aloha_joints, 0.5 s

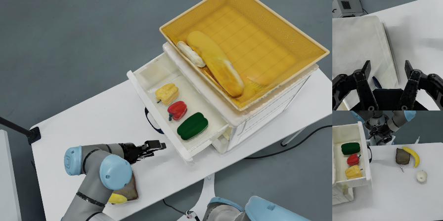R joints 158 -81 -117 -101 60 -124, 352 167 231, 32 -59 -74, -22 72 -66, 68. Camera 149 0 1053, 39 16 -91, 6 -99 -15
[2.760, -1.422, -2.037, -1.770, 1.039, -2.159, 0.77]

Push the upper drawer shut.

[2.831, -1.439, -2.174, -1.708, 0.911, -2.296, 0.76]
